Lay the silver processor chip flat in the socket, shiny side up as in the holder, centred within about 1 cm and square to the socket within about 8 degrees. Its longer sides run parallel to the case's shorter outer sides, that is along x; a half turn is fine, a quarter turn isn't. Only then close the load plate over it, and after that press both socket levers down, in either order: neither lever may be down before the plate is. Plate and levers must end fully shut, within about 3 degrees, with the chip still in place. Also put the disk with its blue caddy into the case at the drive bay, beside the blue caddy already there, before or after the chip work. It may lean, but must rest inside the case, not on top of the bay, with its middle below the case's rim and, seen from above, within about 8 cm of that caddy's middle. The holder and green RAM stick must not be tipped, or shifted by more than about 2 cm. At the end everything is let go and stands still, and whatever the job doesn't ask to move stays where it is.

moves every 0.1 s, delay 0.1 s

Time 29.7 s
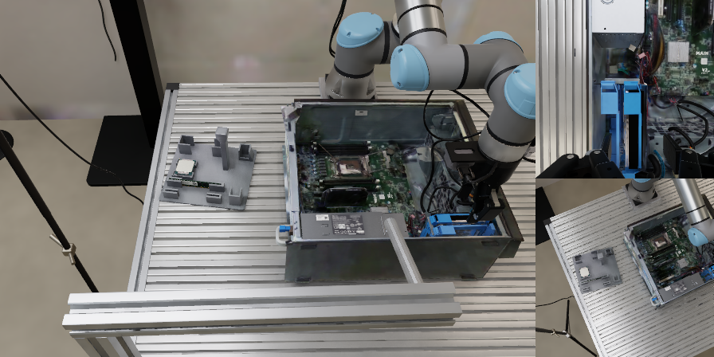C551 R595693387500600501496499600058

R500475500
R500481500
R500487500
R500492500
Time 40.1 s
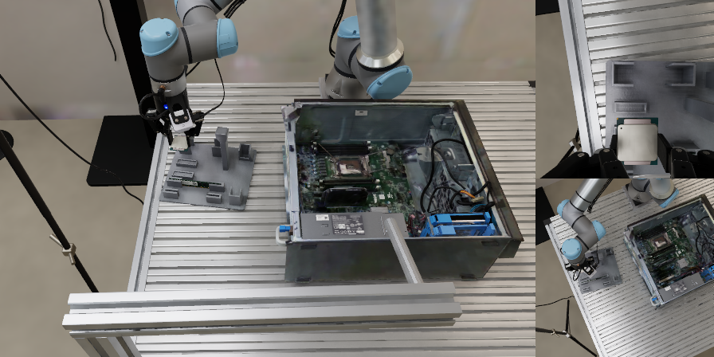C551 R441712452500600501599500489044

R499485501
R499491500
R499494500
R499496500
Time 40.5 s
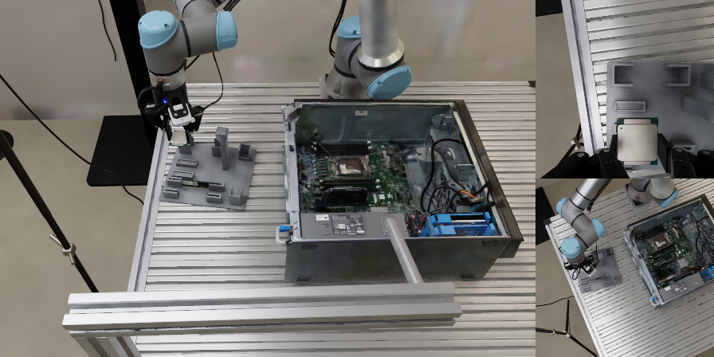C551 R441709452500600501599500489044

R499497500
R499497500
R499498500
hold
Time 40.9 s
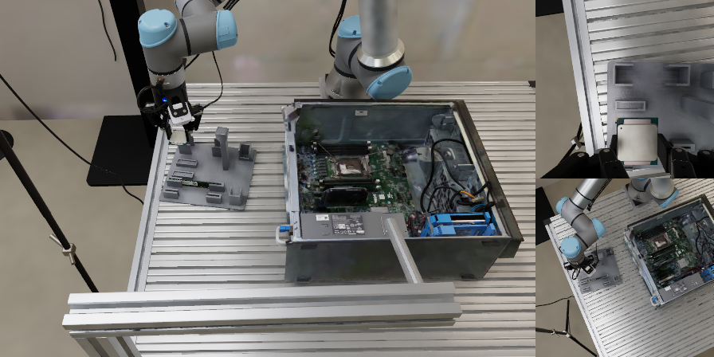C551 R441708452500600501599500489044

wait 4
R508496495
R532484482500499500490
R568468465500497500490
R611451451500495499490
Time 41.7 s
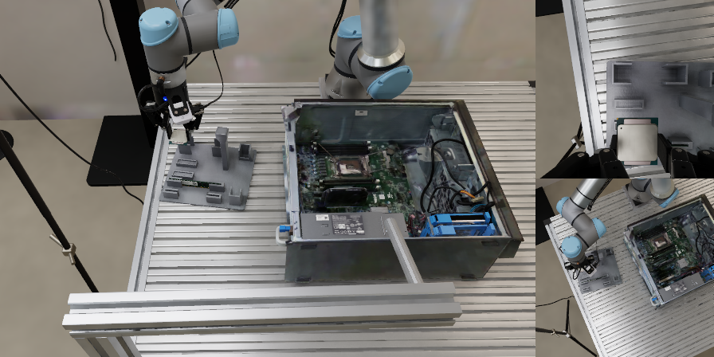C551 R443706450500600501599500489044

R599457458500496499490
R631448458500495500490
R601462472500496500490
R632455476500495500490
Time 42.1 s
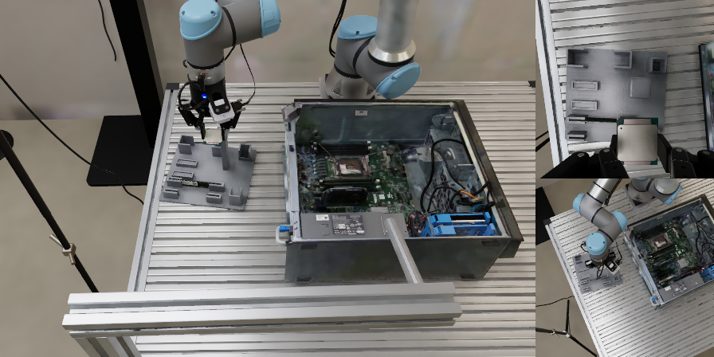C551 R468695440500600501600500492044

R603467486500496500490
R633462494500494500490
R603472499500496500490
R628470511500494500490
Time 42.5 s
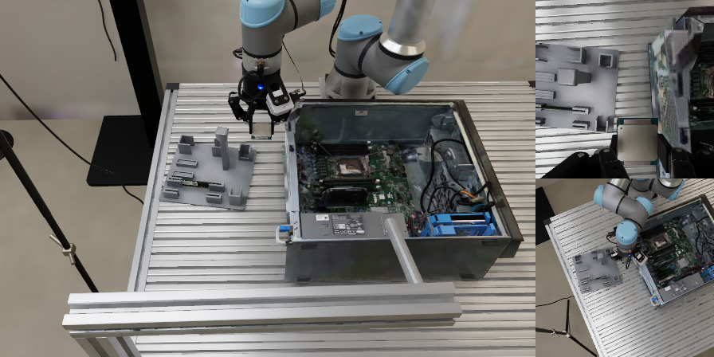C551 R496685436500600500600500496044

R597479512500496500490
R614478524501495500490
R618480534501495500490
R614483540501495500490
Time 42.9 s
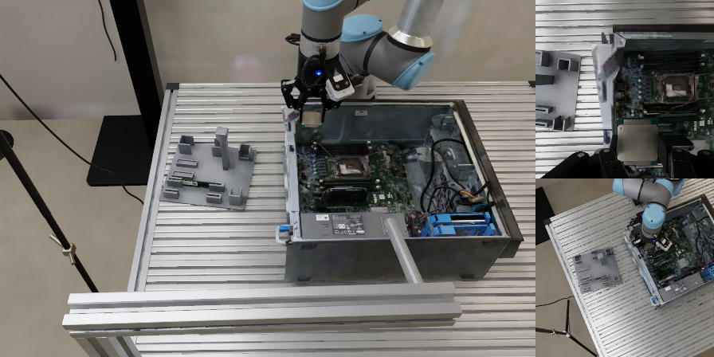C551 R523679439500600500600500500044

R594488538500496500490
R564493529500497500490
R537497518
R519499510
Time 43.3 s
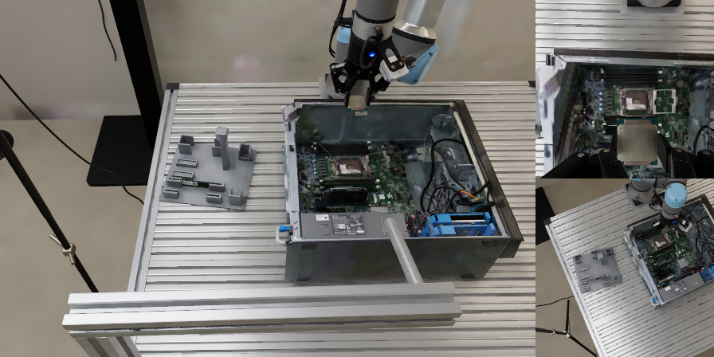C551 R546675447500600501600500504044

R509501505
R505501503
R503501502
R502501501
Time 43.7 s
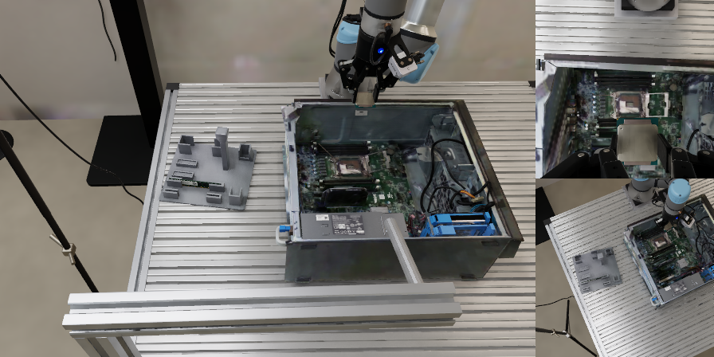C551 R549675449500600500600500504044

hold
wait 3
R498506498
R495522493
R492545489
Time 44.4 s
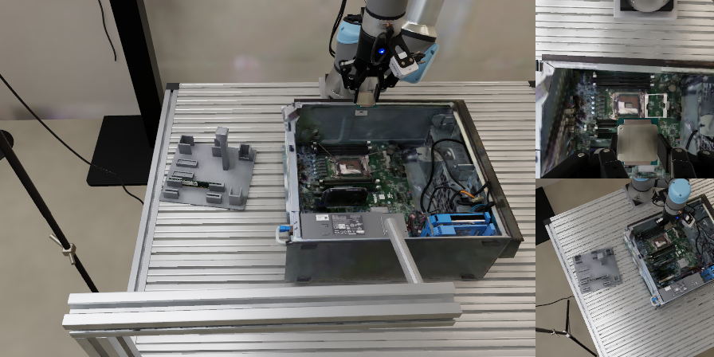C551 R550676449500600501600500505044

R491570486
R491591487
R495605493
R499610501
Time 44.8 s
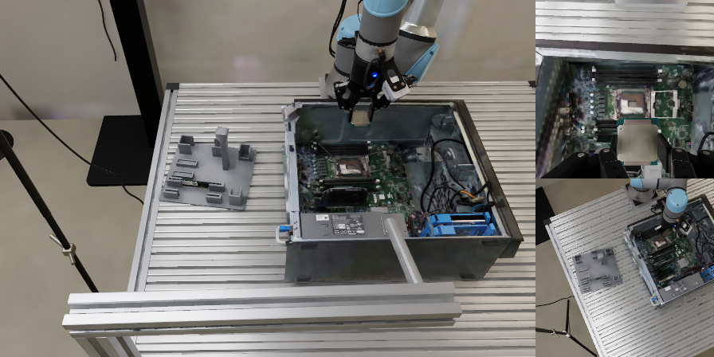C551 R548690446500600501600500504044

R504604509
R507590514
R508568514
R506544511
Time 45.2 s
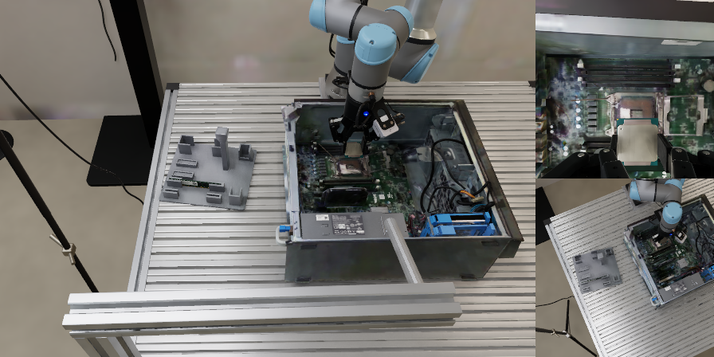C551 R548715447500600501600500504044

R504525507
R502513504
R501506502
R500503500
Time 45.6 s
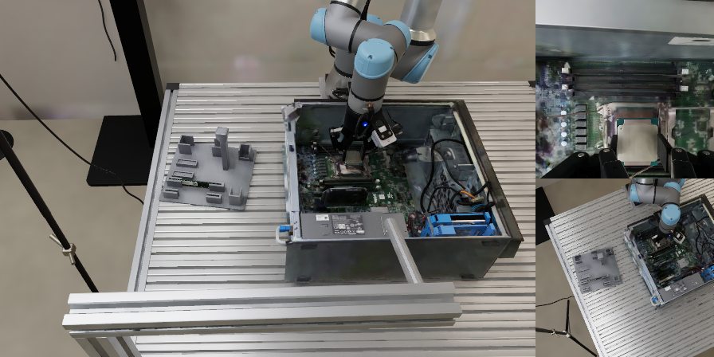C551 R549724449500600501600500504044

hold
hold
hold
hold
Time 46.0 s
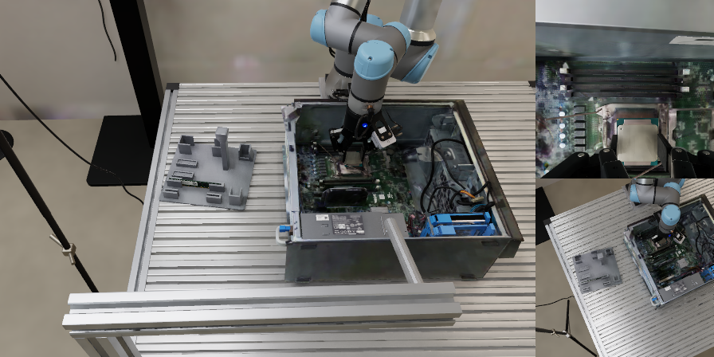C551 R549724449500600501600500504044

hold
R499505500
R499511500
R499517501
R500517501
R500516501
R500514501
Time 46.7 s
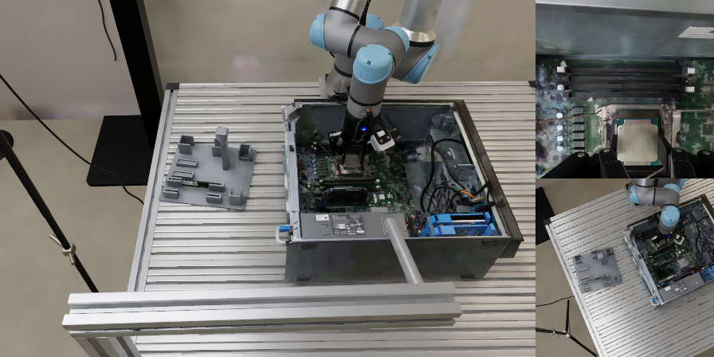C551 R549727449500600501600500505044

R500511501
R500509501
R500506501500500500514
R500504501500500500506
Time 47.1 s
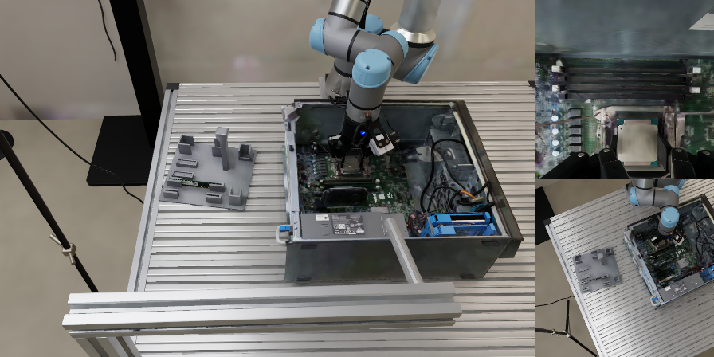C551 R549730449500600501600500505044

R501502501500500500506
R501501501500500500506
hold
hold
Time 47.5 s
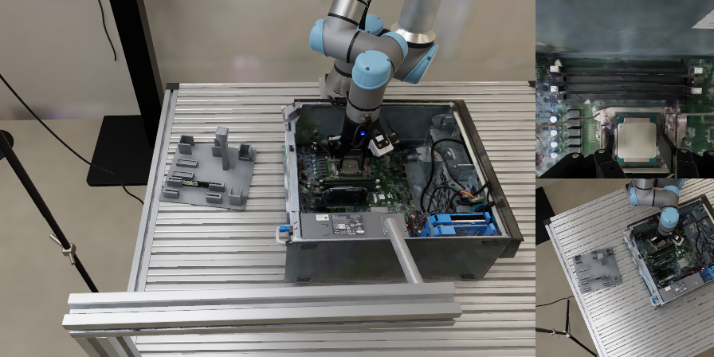C551 R549731449500600501600500505052

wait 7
R499497500
R499494500
R499488499500500500516
R499483499500500500515
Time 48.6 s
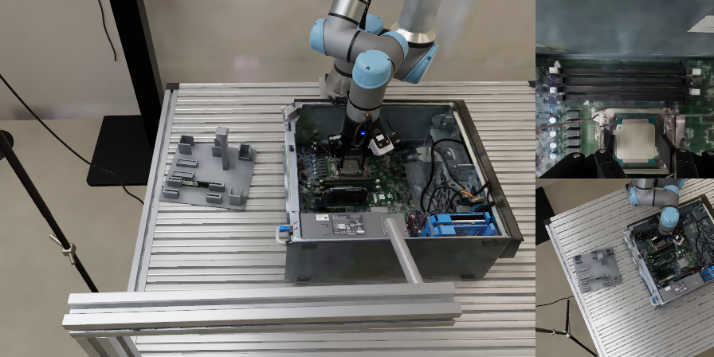C551 R549731450500600501600500505050

R499484499500500500516
R504484500500500502537
R509486501500500505525
R514486502500500507522
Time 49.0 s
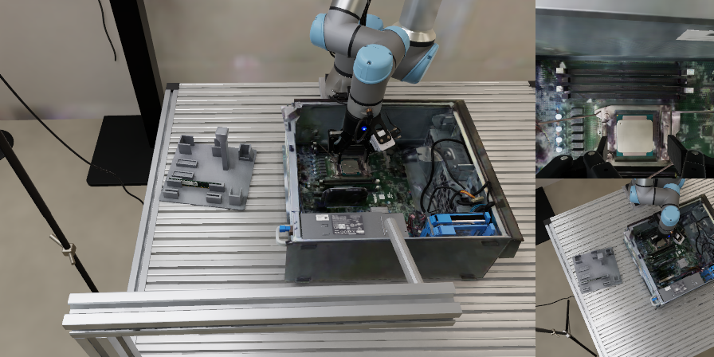C551 R549727449499600501600501505066

R517486502500500508522
R518486503500500509509
R517487502500500509500
R513491502500500507500
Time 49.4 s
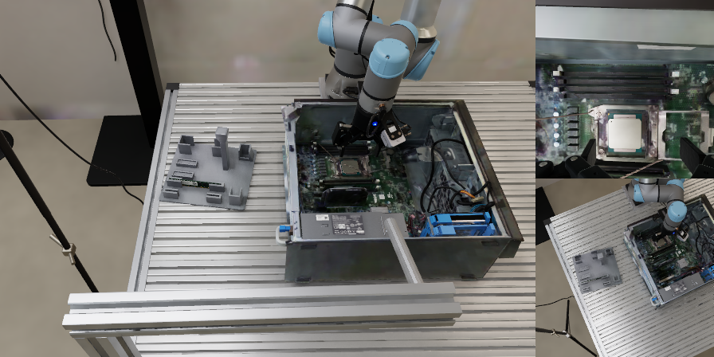C551 R553723450493600501600507505087

R508494501499500505500
R504497500
R502498500
hold
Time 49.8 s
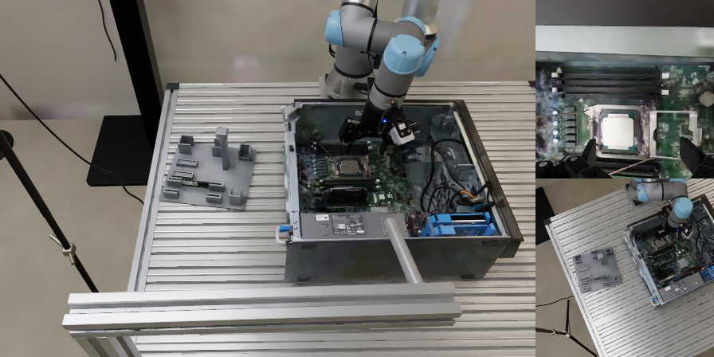C551 R556721450488599500599512504087

hold
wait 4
R505502500501500501500
R511503500500500502500
R516505500500500504500
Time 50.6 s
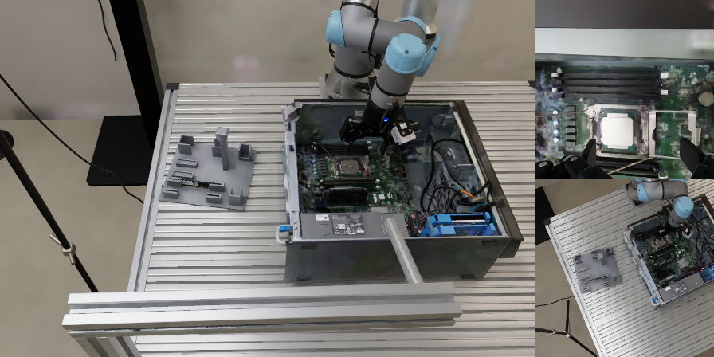C551 R556721451488599500599512504087

R520506500500500504500
R518505501500500504500
R518507501
R518509501
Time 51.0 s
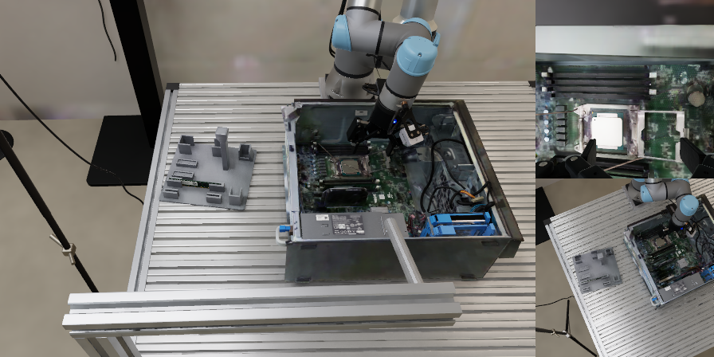C551 R560723451484599500599516504087

R514508501
R510511500
R505513500
R502517500
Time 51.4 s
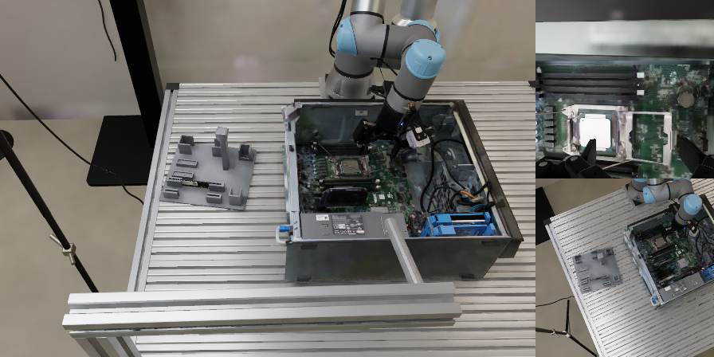C551 R564725451483599500598517504087

R499520500
R498519500
R498517500
R497515500
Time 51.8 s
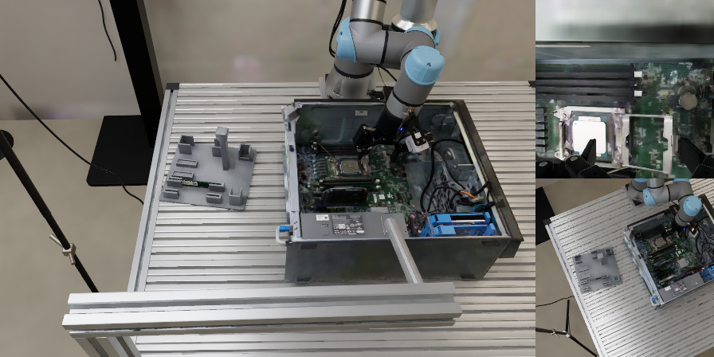C551 R564728451483599500598517504087

R498510500
R498507501
R498499501
R497493500
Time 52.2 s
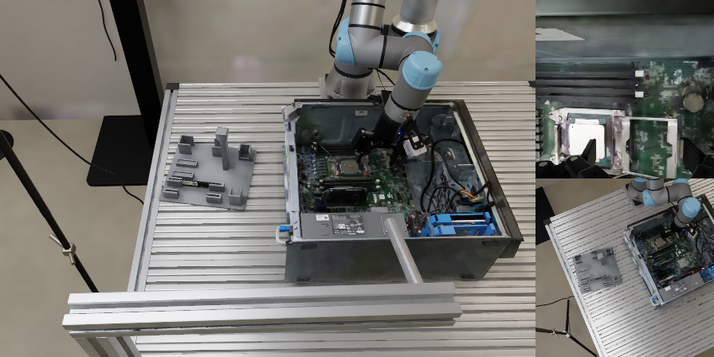C551 R563731451483599500598517504087

R496488500
R496485500
R493482499
R491480499
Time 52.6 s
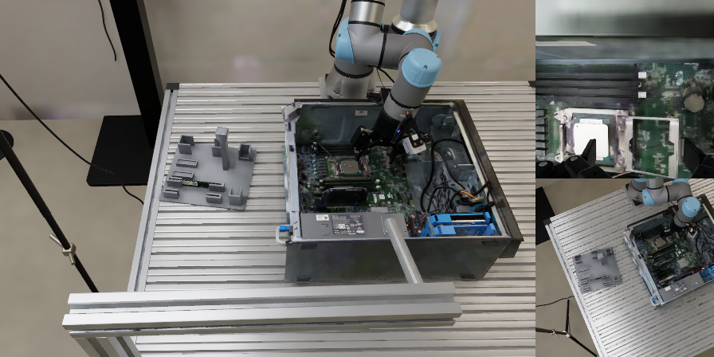C551 R563729451483599500598517504087

R491483499
R490483499
R488483499
R489484500
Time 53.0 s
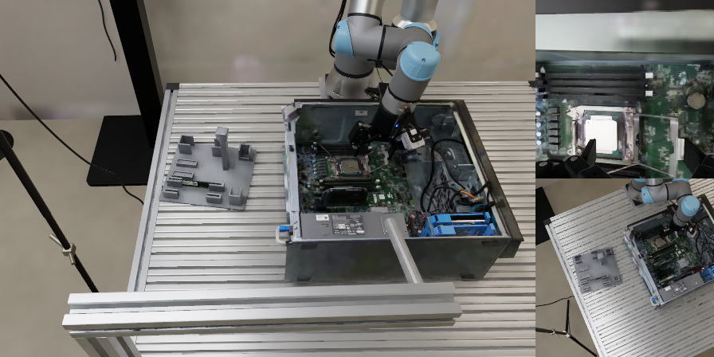C551 R561725451483599500598517504088

R487484499
R485485499
R486487499
R483488499
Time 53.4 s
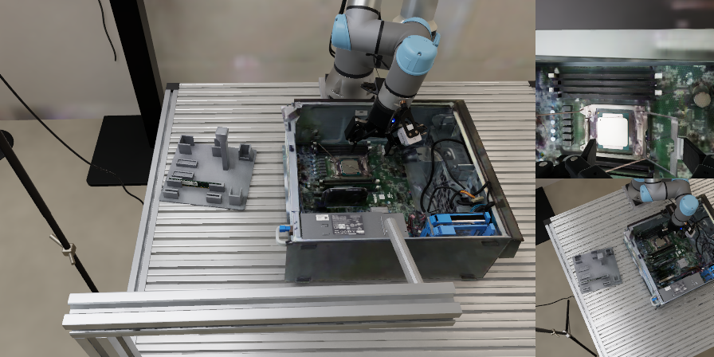C551 R558721451483599500598517504088

R482489499
R483490499
R481492499
R479494499
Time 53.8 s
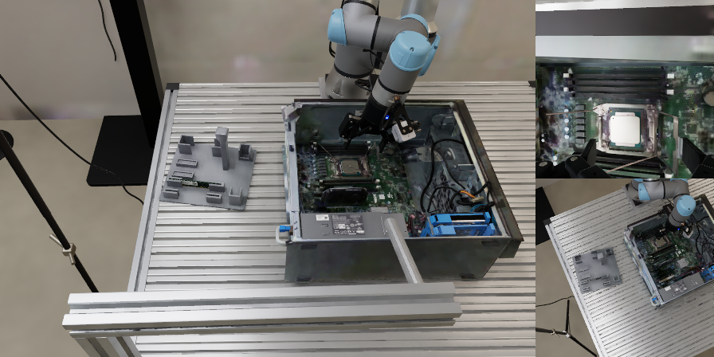C551 R554719450483599500598517504088

R481495500
R480497500
R479499499
R481500499
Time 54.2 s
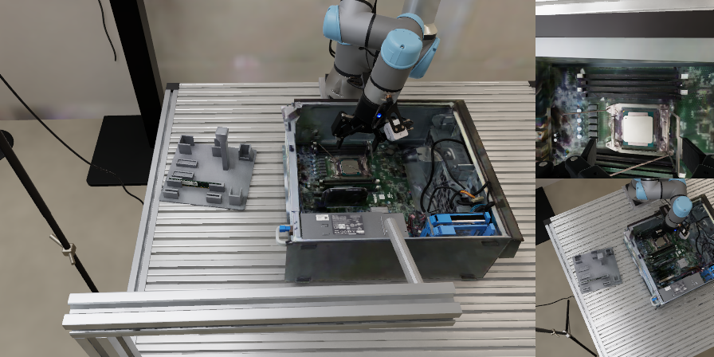C551 R549718450483599500598517504088

R480503499
R479505499
R481506500
R482509500
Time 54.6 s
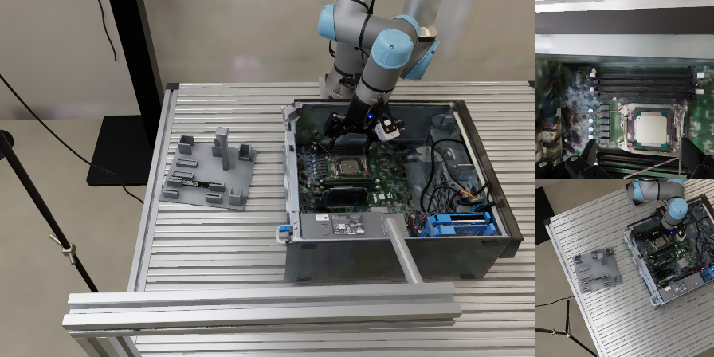C551 R544718450483599500598517504088

R482511500
R484511500
R485514500
R485516500
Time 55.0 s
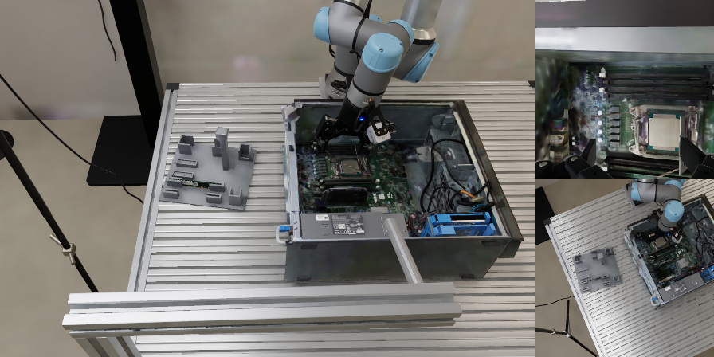C551 R540720450483599500598517504088

R487515500
R488517500
R489518500
R491517500
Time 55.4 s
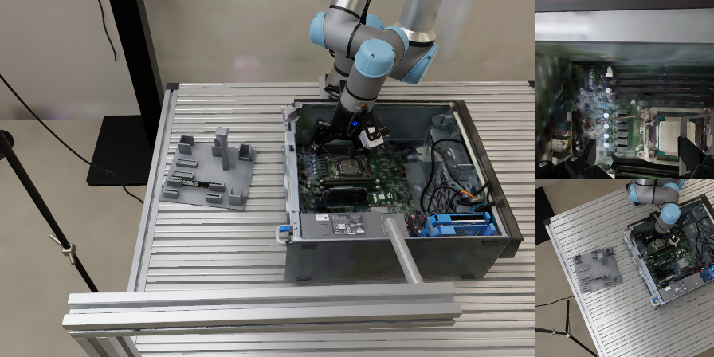C551 R537724450483599500598517504088

R493517500
R495516500
R497514500
R498513500
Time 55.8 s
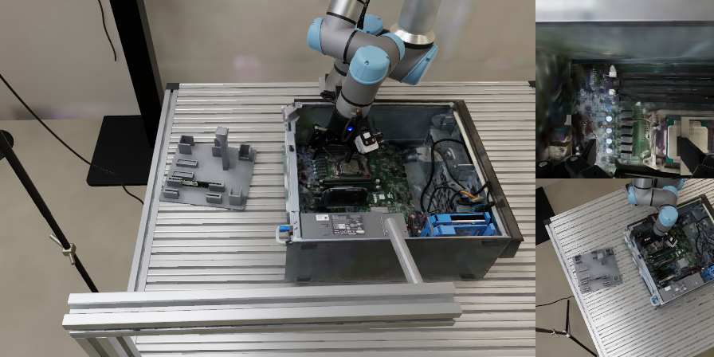C551 R535728450483599500598517504088

R499510500
R500508500
R500505500
R500503500
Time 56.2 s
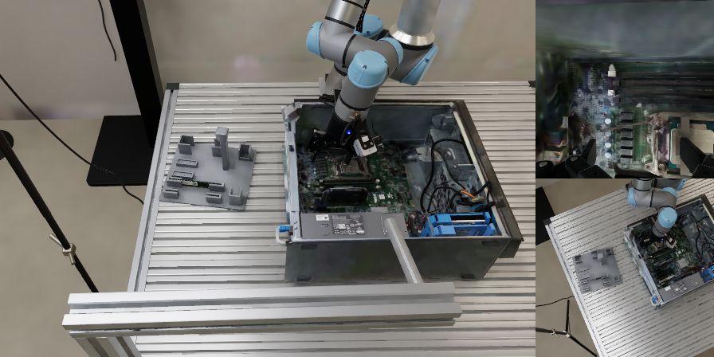C551 R534730450483599500598517504088

R500499500
R500495501
R502494504503500498500
R502493507504500496500
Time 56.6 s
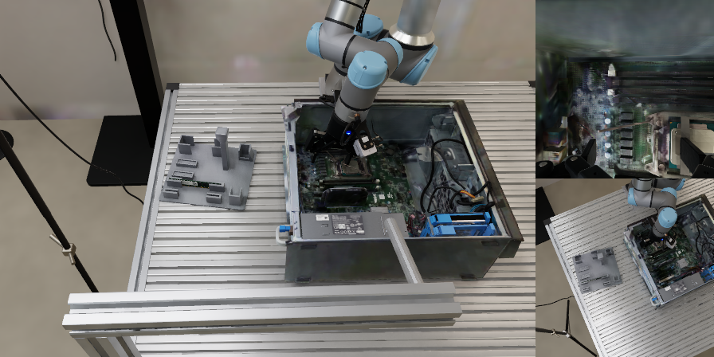C551 R534730450483599500598517504088

R503494509505500494500
R503495510506500494500
R503496510506500494500
R502496509505500495500
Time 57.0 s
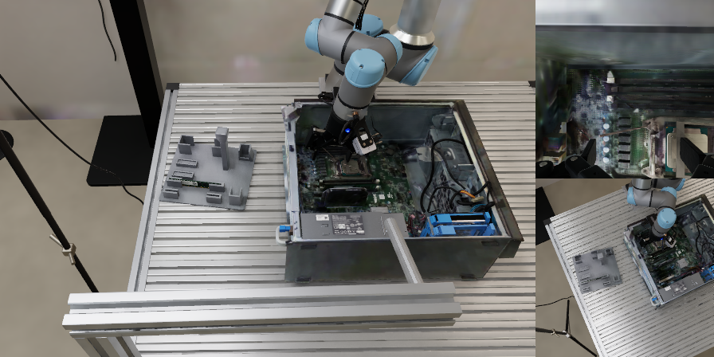C551 R535729452487599504599513505088

R503493510506500493500
R503489512507500492500
R504485513509501490500
R504485513509501490500
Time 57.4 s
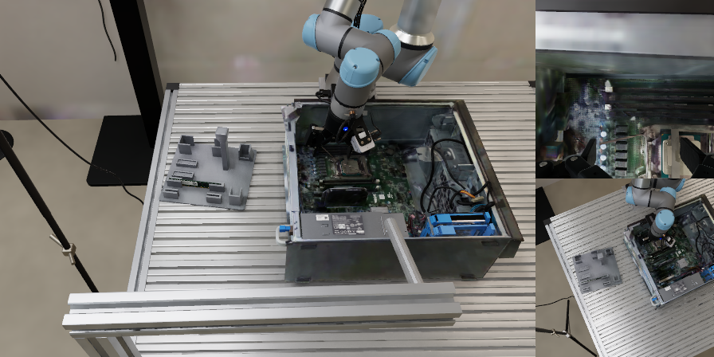C551 R536728454492599509600507505088

R503488509507501493500
R502492506504501495500
R501495503502500497500
R500497501
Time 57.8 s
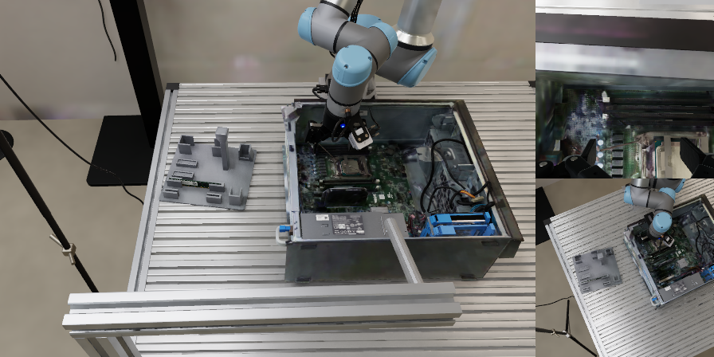C551 R537725457499599515600501505088

hold
hold
hold
hold
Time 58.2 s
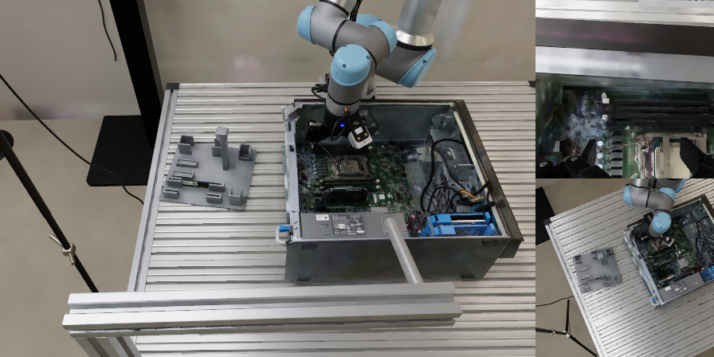C551 R537724457500599516600499505088

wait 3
R505498500
R510494500
R511494501
R514491500
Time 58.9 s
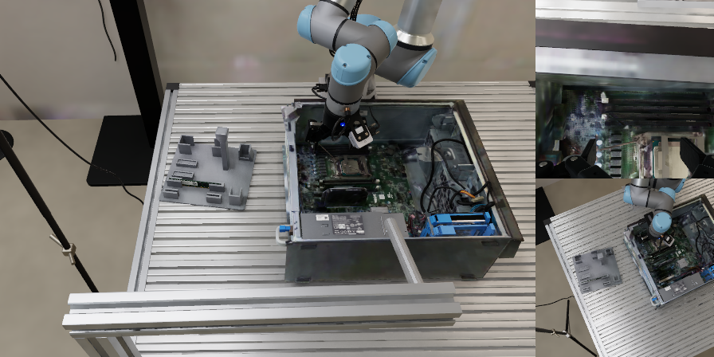C551 R537723457500599516600499505088

R516489500500501499500
R516489500500501498500
R518488500500501497500
R519488501500501496500
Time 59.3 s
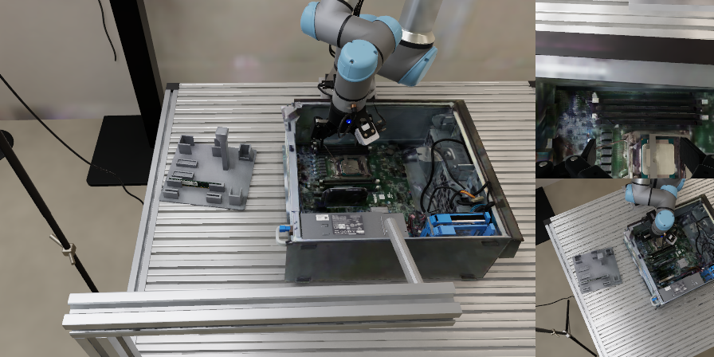C551 R541721457501599516600499505088

R518490501500501496500
R520491501500501496500
R521493500500501495500
R520494500500500496500
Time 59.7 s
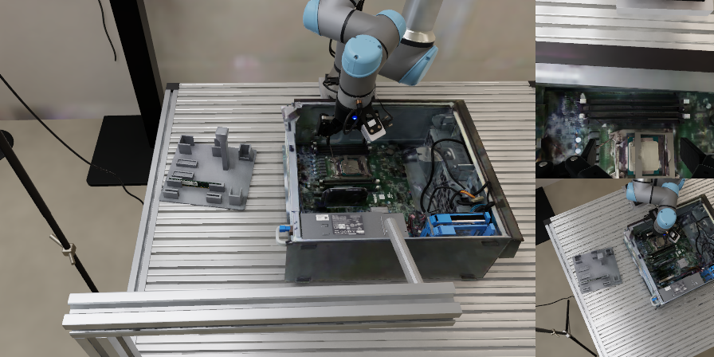C551 R545719457504599516600495504088

R522496500500500495500
R523498500501500495500
R521499500501501495500
R521502500501501495500
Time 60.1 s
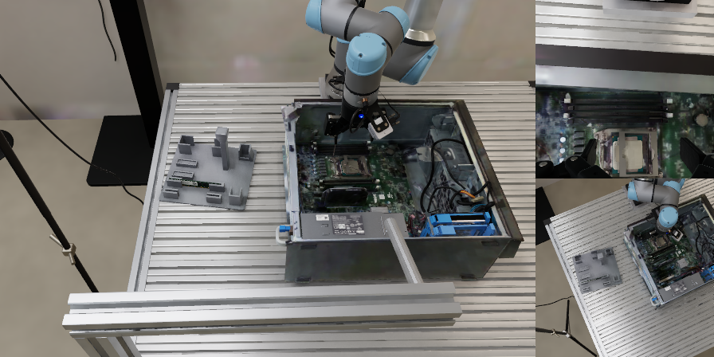C551 R550717457508598516600491504088

R522504500500501495500
R519505501500501496500
R520508501500501496500
R520510502501501496500
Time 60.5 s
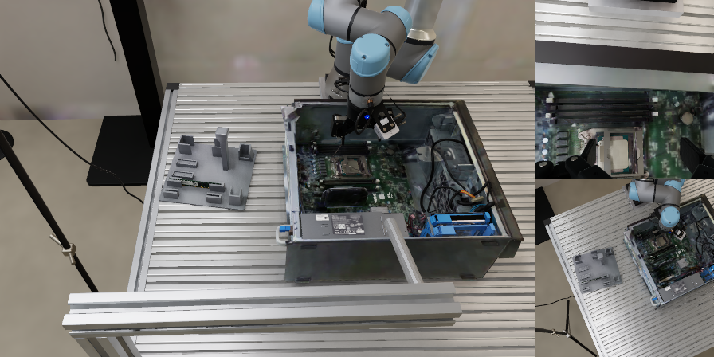C551 R555718457512598516599488503088

R517510501501500496500
R517512501500500497500
R516515501
R514514501500500498500
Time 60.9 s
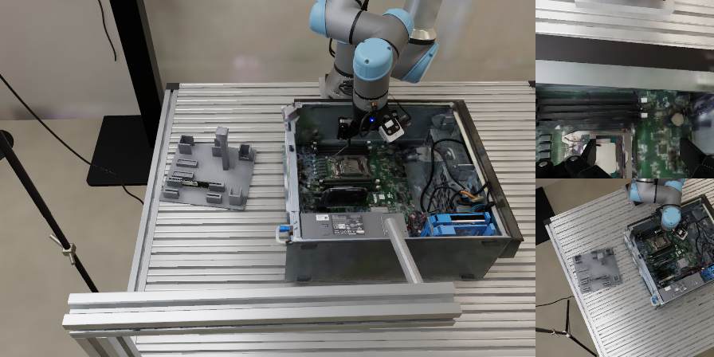C551 R559720458515598516599485503088

R513517501
R512519501
R510518501
R508518501
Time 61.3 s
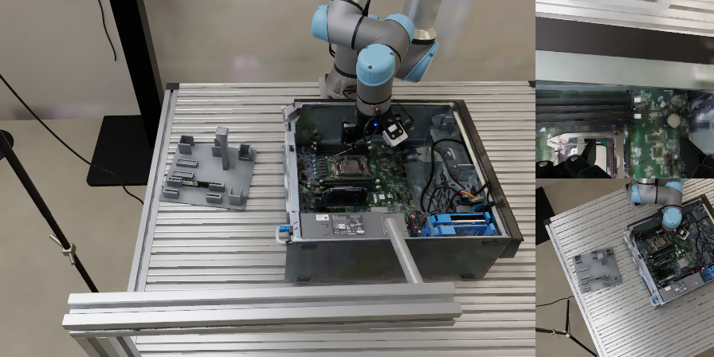C551 R562723458516597516599483503088

R506517501
R504515501
R503514501
R502511501
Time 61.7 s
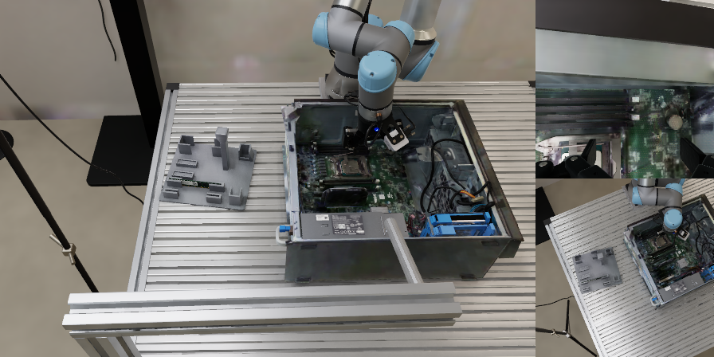C551 R564728458516597516599483503088

R502509501
R501506501
R501504501
R500499501
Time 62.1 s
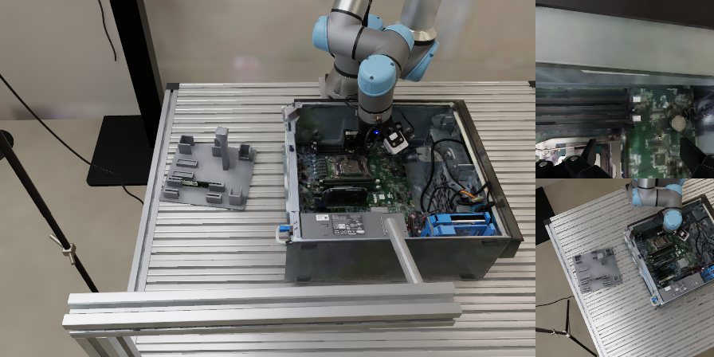C551 R564730458516597516599483503088

R499493501
R497488499499500500500
R495484495
R494481493497500500500
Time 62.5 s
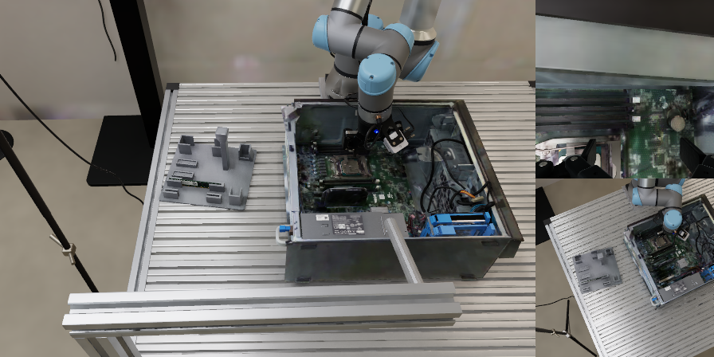C551 R564729458516597516599483503088

R494480491496500500500
R494480491496500500500
R493482488495500500500
R492484486494500500500
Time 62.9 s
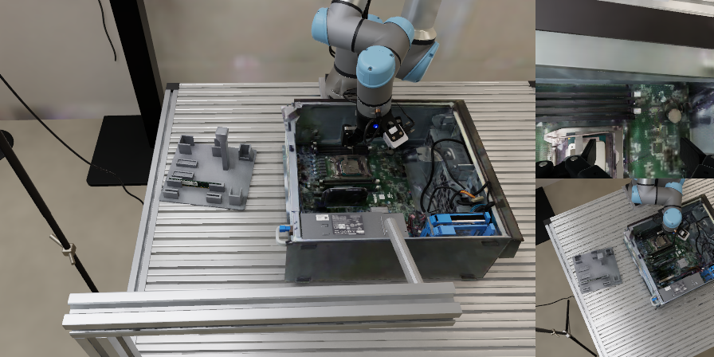C551 R562725456516598514599483503088

R491485483493500500500
R491486482493500499500
R491486481492500499500
R493489485494500500500
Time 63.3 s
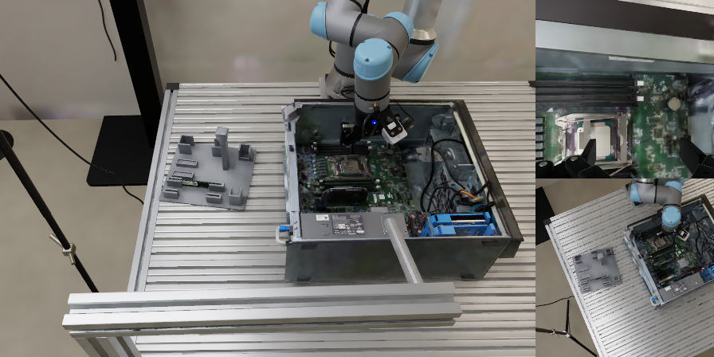C551 R560720452517598508598483504088

R493492484493500500500
R493495482493500500500
R493496480492500500500
R494497482493500500500
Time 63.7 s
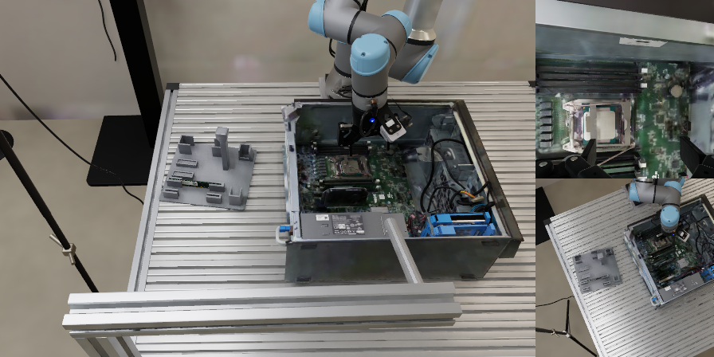C551 R559718448517599502598483505088

R495501481492500500500
R496504480491500500500
R498505485493500500500
R497510489495500499500
